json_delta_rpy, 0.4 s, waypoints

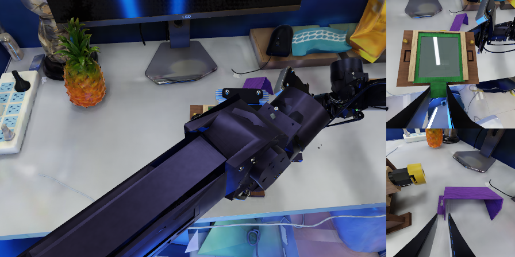R 478 -306 50, 50 66 -56, 79 -61 -1, 19. L 314 -148 174, 54 -16 -83, -27 -96 0, 26. Camera 71 -12 607, 59 -15 -80, -25 -97 0

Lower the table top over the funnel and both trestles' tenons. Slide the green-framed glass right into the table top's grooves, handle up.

{"right": {"position": {"x": 0.1, "y": -0.1, "z": 0.2}, "rotation": {"roll": -0.1, "pitch": 0.0, "yaw": 0.1}, "grip": 0.21}, "left": {"position": {"x": 0.8, "y": 0.2, "z": 0.2}, "grip": 0.42}}
